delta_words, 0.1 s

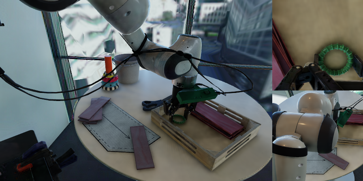R 178 450 577, 1 100 0, -97 1 -24, 62. Camera 463, 0 47 88, 100 1 0

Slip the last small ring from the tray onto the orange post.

R left 11 up 57 away 7 cw 1 close 41
